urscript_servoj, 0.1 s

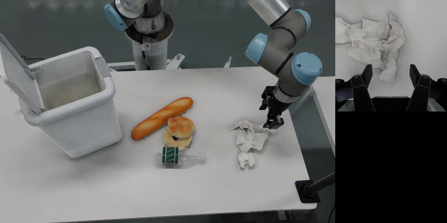R joints 164 -124 -78 -71 90 137, 317 625 102, -1 -6 -100, -89 -46 3, 66. Camera 880 498 965, -44 -20 -88, -43 91 1
servoj([2.8636, -2.1703, -1.3667, -1.2340, 1.5667, 2.3968])
rq_move(64)

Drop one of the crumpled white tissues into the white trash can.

servoj([2.9003, -2.2563, -1.3080, -1.1603, 1.5785, 2.6312])
